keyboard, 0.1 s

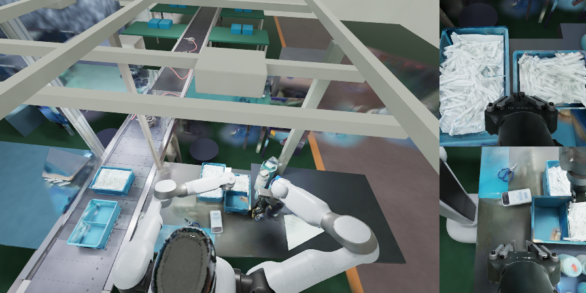R 233 1087 443, -31 95 3, 8 -1 100, 26. L 88 1219 679, 6 92 39, 99 -2 -10, 4. Camera 1298, 2 76 65, 100 -3 0

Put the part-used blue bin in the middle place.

L> x4
